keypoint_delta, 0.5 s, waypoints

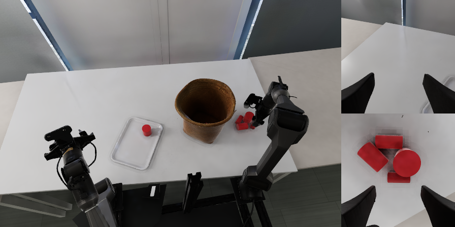R 413 898 520, -1 100 -3, 57 3 82, 76. L -392 692 330, -49 50 72, 85 10 51, 79. Camera 972, -2 85 53, 100 2 0

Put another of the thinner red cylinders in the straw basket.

R508555492481499510488499517 L500500500504501502497499498
